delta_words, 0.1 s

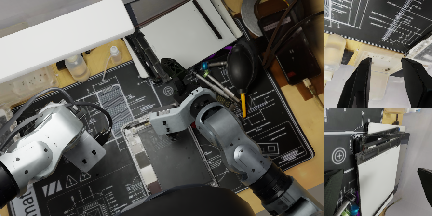R 20 640 246, -47 53 70, -30 -85 44, 81. L -190 601 153, -31 90 31, -70 0 -71, 32. Camera 700, 0 96 28, 100 0 0

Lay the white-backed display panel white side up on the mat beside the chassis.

R left 7 up 4 away 3 tipaway 1 cw 2 tipleft 2 open 1 L left 6 up 5 away 7 tipaway 1 ccw 1 tipleft 1 close 1
